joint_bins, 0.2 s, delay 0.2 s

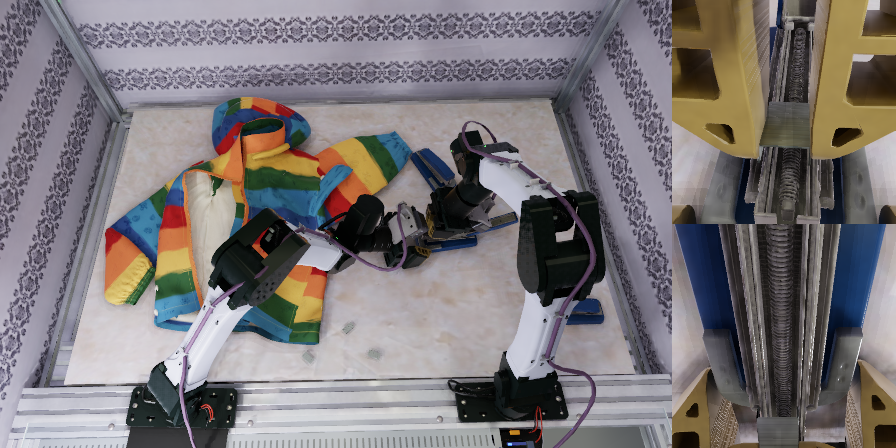R joints 7 111 79 -58 -23 91, 344 -192 52, -5 38 -92, -99 -12 1, 10. L joints -45 137 77 35 30 14, 340 -176 11, 16 -91 -38, -98 -18 1, 59. Camera -150 8 953, 49 1 -87, -2 -100 -1

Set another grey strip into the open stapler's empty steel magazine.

128 127 126 129 128 128 0 128 128 128 128 128 128 121
